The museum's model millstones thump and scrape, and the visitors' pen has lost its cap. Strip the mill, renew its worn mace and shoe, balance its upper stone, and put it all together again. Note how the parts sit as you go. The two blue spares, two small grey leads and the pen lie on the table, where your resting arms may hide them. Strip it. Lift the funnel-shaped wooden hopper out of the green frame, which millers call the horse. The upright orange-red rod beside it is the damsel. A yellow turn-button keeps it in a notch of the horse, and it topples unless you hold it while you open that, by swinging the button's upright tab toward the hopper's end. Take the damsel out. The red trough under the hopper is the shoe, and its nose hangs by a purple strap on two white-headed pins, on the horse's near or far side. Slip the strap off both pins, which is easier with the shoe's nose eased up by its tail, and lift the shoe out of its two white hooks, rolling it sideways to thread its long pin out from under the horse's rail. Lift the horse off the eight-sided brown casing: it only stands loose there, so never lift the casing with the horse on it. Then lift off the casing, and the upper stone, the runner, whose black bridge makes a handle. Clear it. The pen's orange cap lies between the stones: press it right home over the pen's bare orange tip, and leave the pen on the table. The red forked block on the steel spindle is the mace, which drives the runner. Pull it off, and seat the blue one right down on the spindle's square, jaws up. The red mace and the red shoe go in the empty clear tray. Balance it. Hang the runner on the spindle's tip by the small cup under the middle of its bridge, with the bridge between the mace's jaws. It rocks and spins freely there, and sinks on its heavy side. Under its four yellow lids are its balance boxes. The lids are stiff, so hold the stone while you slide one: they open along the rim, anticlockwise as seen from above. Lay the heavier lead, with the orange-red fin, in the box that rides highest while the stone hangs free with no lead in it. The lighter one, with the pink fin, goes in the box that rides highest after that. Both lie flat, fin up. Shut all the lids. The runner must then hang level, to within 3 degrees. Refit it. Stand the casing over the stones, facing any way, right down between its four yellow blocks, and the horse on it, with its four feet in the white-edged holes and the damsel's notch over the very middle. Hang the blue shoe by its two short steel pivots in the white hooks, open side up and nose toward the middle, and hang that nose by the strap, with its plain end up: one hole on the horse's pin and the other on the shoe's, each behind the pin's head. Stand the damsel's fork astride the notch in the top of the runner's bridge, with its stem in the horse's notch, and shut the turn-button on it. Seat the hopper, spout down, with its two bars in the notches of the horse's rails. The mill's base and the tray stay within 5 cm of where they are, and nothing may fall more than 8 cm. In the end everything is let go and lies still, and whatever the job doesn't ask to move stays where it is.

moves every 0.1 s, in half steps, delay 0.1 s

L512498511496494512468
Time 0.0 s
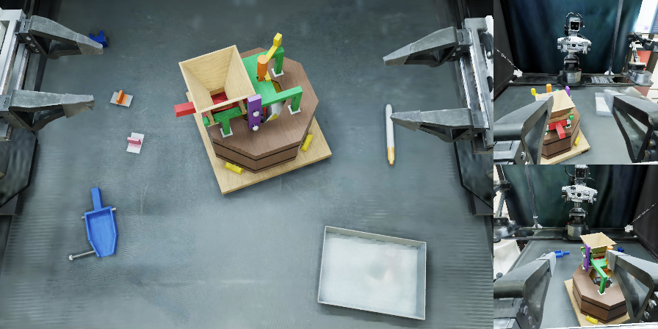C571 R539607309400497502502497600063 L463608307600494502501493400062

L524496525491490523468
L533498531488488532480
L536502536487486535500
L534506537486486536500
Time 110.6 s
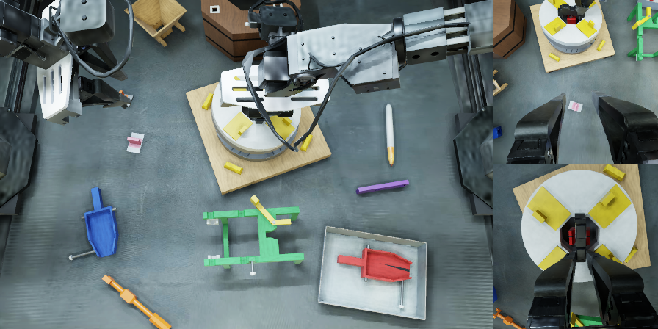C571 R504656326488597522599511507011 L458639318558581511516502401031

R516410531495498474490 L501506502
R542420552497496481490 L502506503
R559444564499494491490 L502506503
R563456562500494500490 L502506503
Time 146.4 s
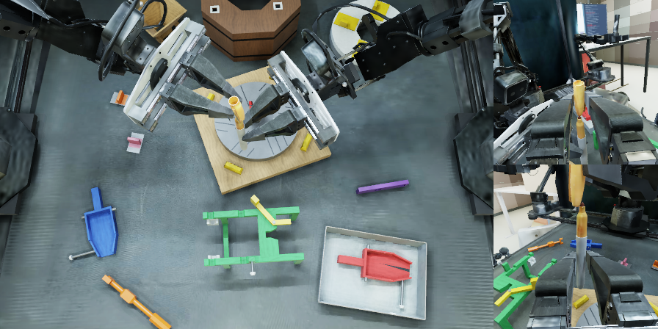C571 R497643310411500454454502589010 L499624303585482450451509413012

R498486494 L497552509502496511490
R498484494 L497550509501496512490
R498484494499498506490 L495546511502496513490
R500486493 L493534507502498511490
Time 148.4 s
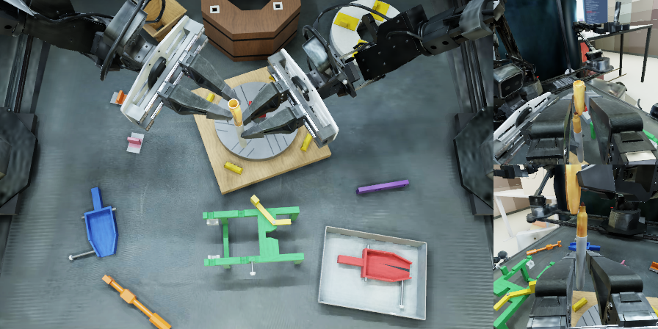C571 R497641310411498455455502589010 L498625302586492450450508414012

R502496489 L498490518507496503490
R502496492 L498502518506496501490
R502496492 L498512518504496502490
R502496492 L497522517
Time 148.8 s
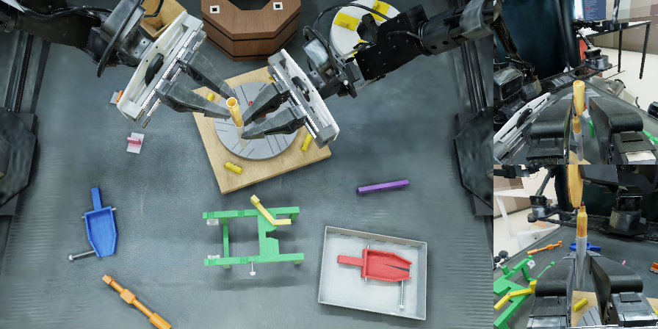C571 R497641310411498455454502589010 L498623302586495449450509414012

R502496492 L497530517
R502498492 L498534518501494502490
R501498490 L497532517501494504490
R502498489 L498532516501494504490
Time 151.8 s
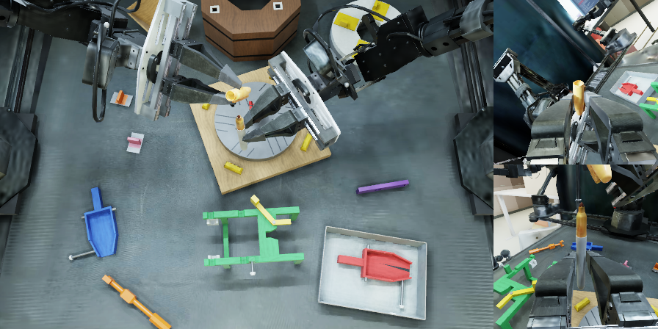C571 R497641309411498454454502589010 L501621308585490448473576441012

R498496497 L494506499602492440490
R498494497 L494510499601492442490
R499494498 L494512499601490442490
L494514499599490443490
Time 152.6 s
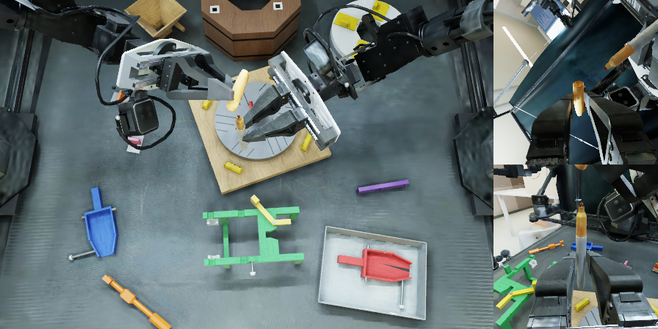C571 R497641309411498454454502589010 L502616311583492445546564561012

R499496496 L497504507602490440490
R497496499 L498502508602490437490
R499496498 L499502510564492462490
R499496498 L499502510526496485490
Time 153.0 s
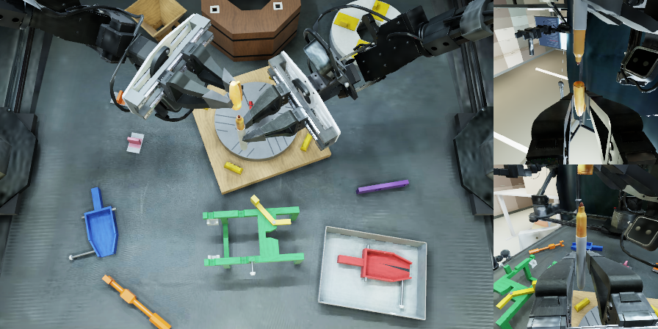C571 R497641309411498454454502589010 L502614310584494445554497584012

R497496499 L498502508506498498490
L498502508
R499496498 L498504508
R497496499 L498500508
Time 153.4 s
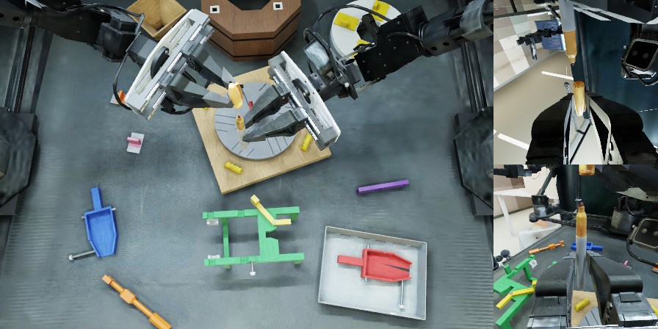C571 R497641309411498454453501589010 L501614310584494445554490584012

R499496498 L498500508
R499496498 L498502508
R499496498 L497502507
R498496497 L498502508
R499496498 L498502508
L498500508
R499496498 L499502510
R499496498 L498502508
R499496498 L498502508
R499496498 L498502508
R497496499 L498502508
L498502508
R497496499 L498502508
L498500508
R497496499 L498502508
L498502508
L498502508
L498502508
L498502508
L498500508
L498502508
L499514503499498506490
L499528498497498509490
L501532497497498509490
L498532494496500508490
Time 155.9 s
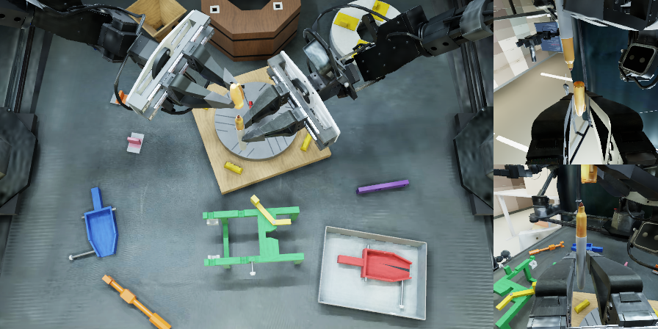C571 R497641309412498453453501588010 L502615310584496446553491584012

L497528492496500505490
L496528493
L496528493
L497532495
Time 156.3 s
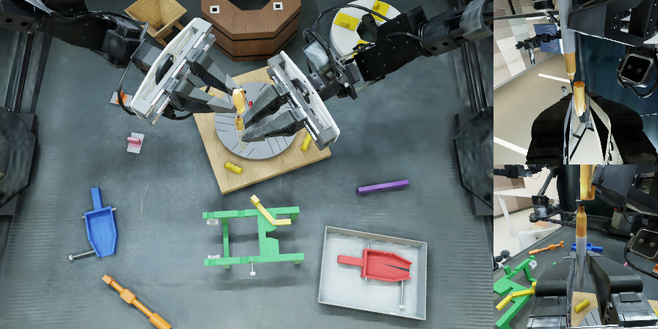C571 R497641309411498453453501589010 L502618310585496447553493585012

L496536493
L494540494502502506490
R502494499 L493544493503502508490
R499496503 L494542492501502509490
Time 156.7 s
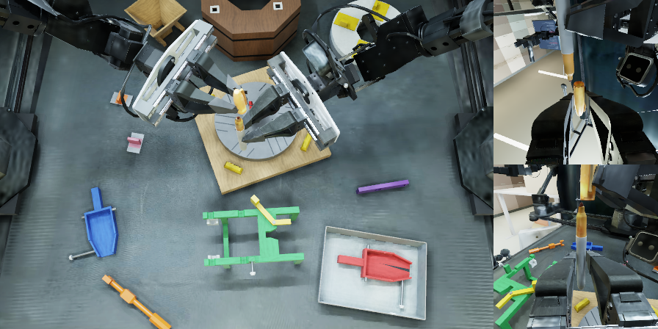C571 R497642309412499453453501588010 L503619310584493447553493585012

R500496500 L496546493501500509490
R501496502 L494552492502502511490
R499494503 L494558492502502511490
R500494500 L494554492502502513490
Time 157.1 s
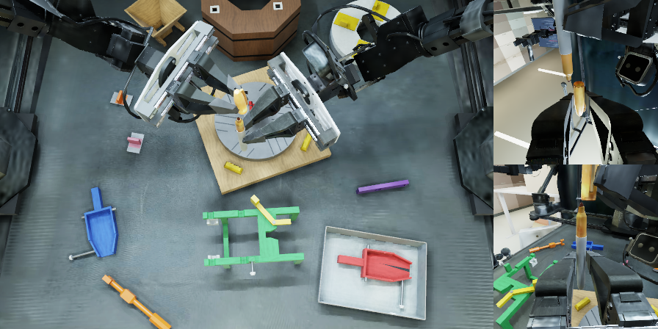C571 R497642309412500453453501588010 L503619311584491447552492585012

R498490501 L494552492502502513490
R498490501 L493550490503502515490
R498490504 L494548492502502513490
R498488501 L494550492503502515490
R498488501 L493550490503502515490
R498490501 L494550492503502515490
R499490503 L494550492503502515490
R498488504 L494550492503502515490
R499490503 L494550492503502515490
R499488503 L494550492503502515490
R498490501 L494548492502502513490
R498490504 L494548492504502514490
R498490501 L494550492504502514490
R498490501 L493536490505500511490
R498490501 L491522487507500507490
R498492501 L490514485509500506490
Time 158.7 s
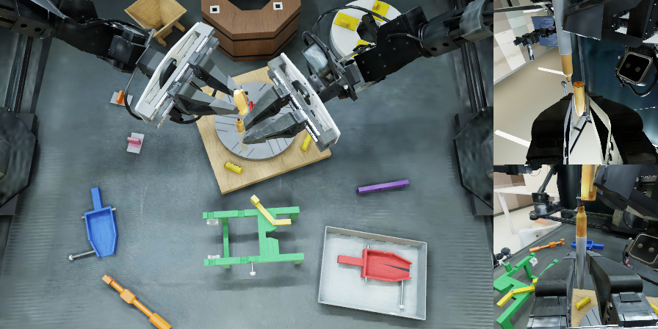C571 R497642309412499453453501588010 L503619310584490447552491585012

R498494501 L488506486509500503490
L490502485507500503490
L491494487
L492498488
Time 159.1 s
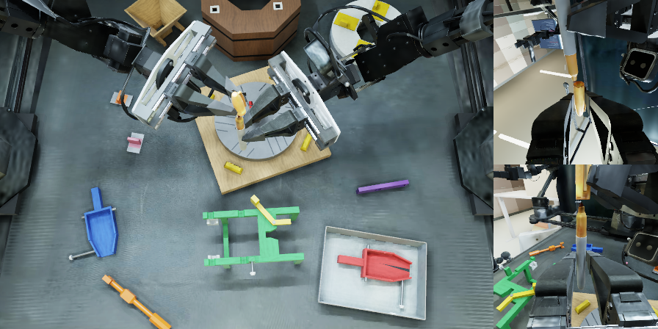C571 R497640309411497454454502589010 L502618309584492447552488585012

R500506500 L493502493
R502510499 L494506494
R502510499 L493508497
R502510499 L492506496
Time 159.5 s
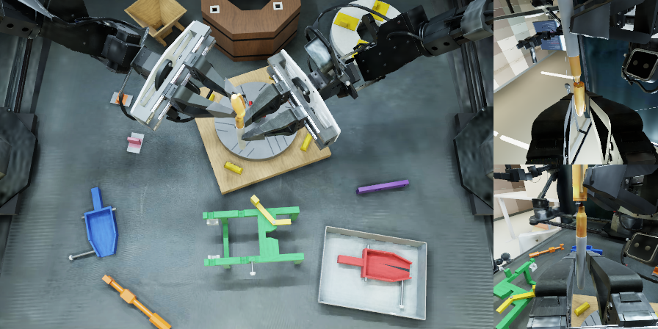C571 R497640309411497454454501589010 L502617308584493447552488584012

R502510499 L493506497
R502510499 L495504496
R500510500 L493504497
R502508499 L493504497
R502510499 L495506496
R502508499 L495504496
R502510499 L495504496
R502508499 L494504494
R502508499 L493504497
R501508502 L493504497
R500508500 L494504494
R500506500 L495504496
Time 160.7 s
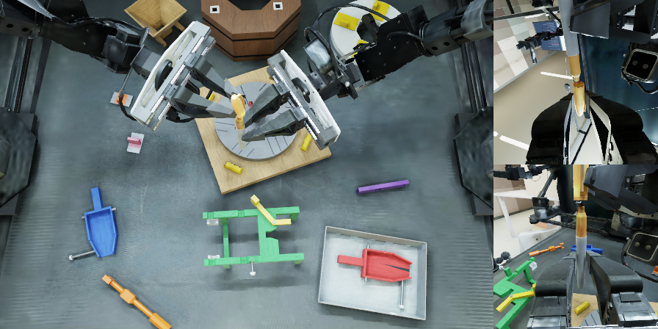C571 R497640309412497453453501588010 L502617308585493447552488585012

R500504500 L492504496
R501506502 L494504494
R502506499 L492504496
R500506500 L493504497
R500506500 L492504496
R500506500 L493504497
R500504500 L495504496
R502506499 L492504496
R502504499 L494502494
R500504500 L493504497
R502504499 L493502497496500505490
R501504502 L493504497492500510490
R500504500 L493510497495500511490
L493514497
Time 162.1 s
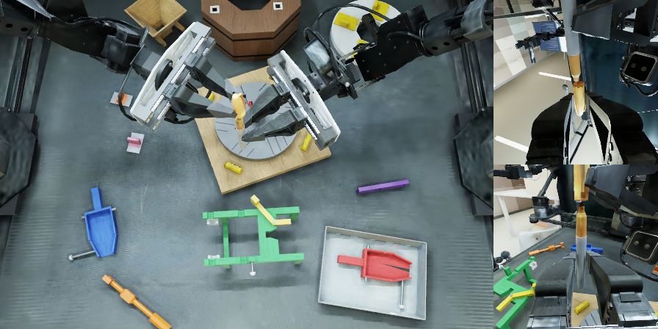C571 R497640309412498453453501588010 L502618309585494447552491585012

R501504502 L493518497
L493522497
L495524496
L496526498
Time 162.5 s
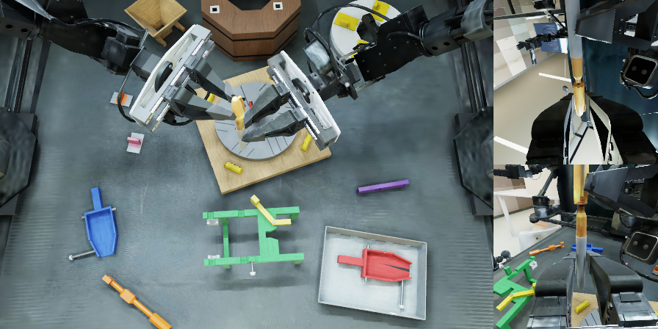C571 R497640309412498453453501588010 L502619308585495447553492585012

L496526498
L496526501
L496524498
L494522499
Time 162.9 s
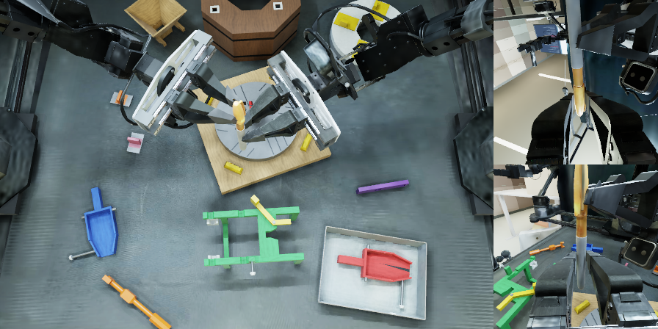C571 R497641309412498453453501588010 L502622308585495447553493585012

L494522499
L494522499
L494518499
L494516499
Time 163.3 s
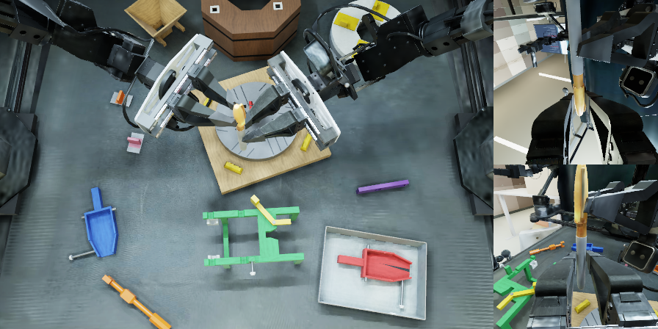C571 R497641309412498453453501588010 L502624308585495447553493585012

L493516497
L496516501
L496514498
L496514498
L496514498
L494514499
L494516499
L494510499
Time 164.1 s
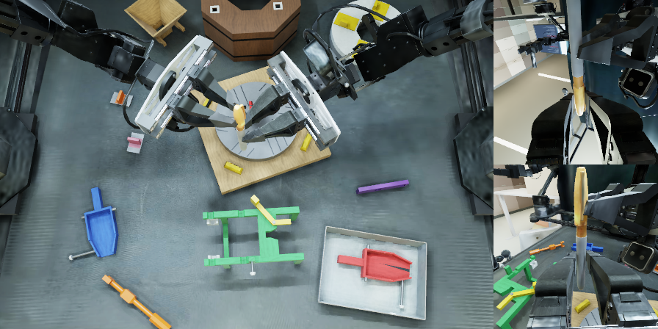C571 R497641309412498453453501588010 L502625308585495447552493585012

L494504499
L493504497
L496502498
L495504496
L493504497
L496502498
L496502498
L495502496
L496504498
L496504498
L495502496
L496502498
L496502498
L496502498
L496502498
L494512499501500494490
L494518499502500489490
R497488499499500503490 L494524499503500493490
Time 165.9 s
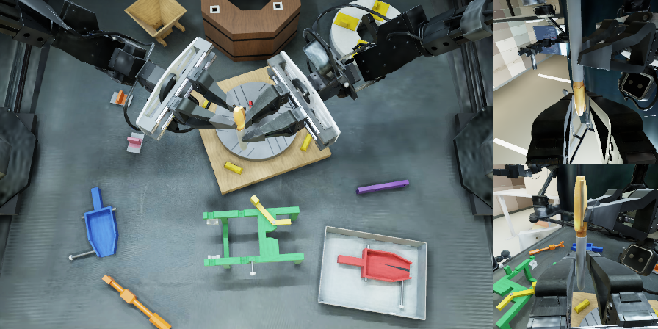C571 R497641309412498453453501588010 L502627308585494448552492585012

R494476499498500508490 L493524497501502502490
R492464503498500511490 L493532497501500509490
R491456504497500514490 L493536497502500511490
R488446503498500518490 L492544496502500513490
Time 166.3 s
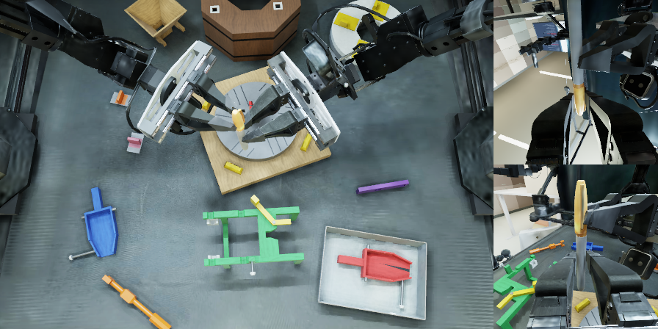C571 R497641309412499453453501588010 L502627308585492447552490585012

R486438504497500521490 L491552494502500518490
R486440504498500518490 L491550494502500518490
R486442504498500518490 L491548494503500515490
R487442506498500518490 L492548496503500515490
R486444504498502518490 L491550494501502516490
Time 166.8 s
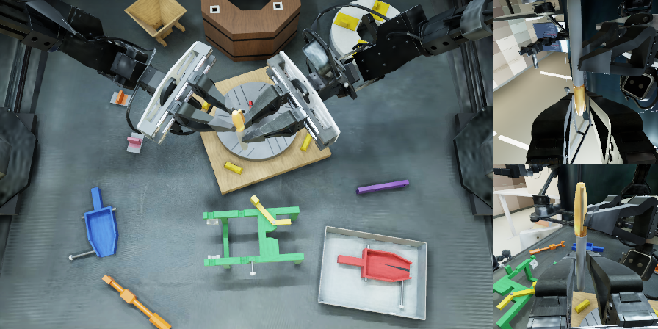C571 R497641309412499453453501588010 L502627308585492447552489585012

R493460504497502514490 L494532499502500511490
R497472502497502509490 L497522499503500508490
R499480503497502507490 L499516498502502506490
R501486502498502504490 L500510500502502503490
R503492501497502502490 L498502501501500502490
R503500498497500499490 L498500501500500500490
R503498498
R505502497 L499494503501500497490
R508508497499500498490 L501490502
R509514496499500496490 L501486502499500496490
R509520496500500493490 L501480502500502493490
R508518494500500493490 L501480502500500493490
R507516496 L501482502500500493490
R508516497 L501478502500500493490
R508516497 L501482502
R509518496 L501480502500502493490
R509516496 L501482502
R507516496 L500482500
R508516494 L499480503
R508516494 L499482503
R502502499500500500490 L498492501499500498490
R494486499501500504490 L498504501497500502490
R496490501 L499504503497500502525
R496490501 L498502501497500502525
R497492502 L498500501498500501520
